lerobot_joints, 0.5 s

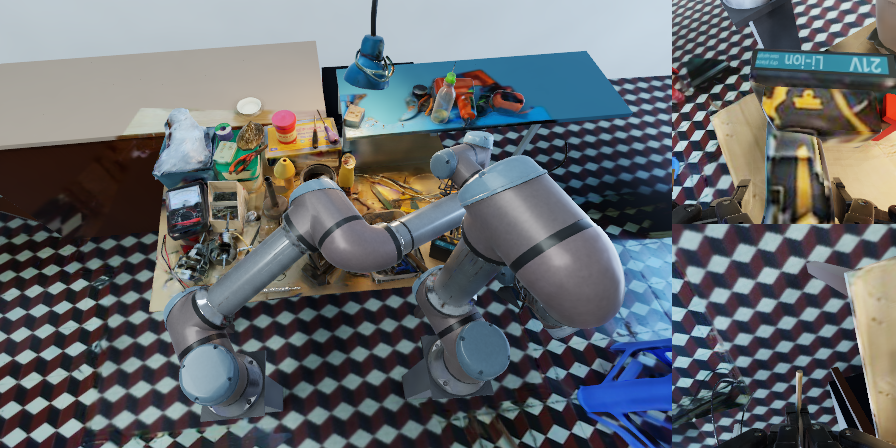R joints 19 -91 153 -165 -68 -50, 331 -533 25, 43 -7 -90, 29 95 6, 4. L joints 27 -27 36 -84 -116 -29, 375 -410 36, -49 0 -87, 44 86 -25, 66. Camera -118 30 1006, 50 -3 -86, -8 -100 -1
{"right_j1.pos": 19.4, "right_j2.pos": -90.6, "right_j3.pos": 152.8, "right_j4.pos": -164.7, "right_j5.pos": -67.5, "right_j6.pos": -49.8, "right_grip.pos": 5, "left_j1.pos": 26.7, "left_j2.pos": -27.4, "left_j3.pos": 36.4, "left_j4.pos": -84.3, "left_j5.pos": -116.1, "left_j6.pos": -28.9, "left_grip.pos": 76}

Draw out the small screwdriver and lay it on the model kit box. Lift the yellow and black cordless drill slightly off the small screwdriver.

{"right_j1.pos": 19.4, "right_j2.pos": -90.6, "right_j3.pos": 152.8, "right_j4.pos": -164.7, "right_j5.pos": -67.5, "right_j6.pos": -49.8, "right_grip.pos": 0, "left_j1.pos": 26.8, "left_j2.pos": -27.2, "left_j3.pos": 36.6, "left_j4.pos": -84.3, "left_j5.pos": -116.0, "left_j6.pos": -28.9, "left_grip.pos": 100}
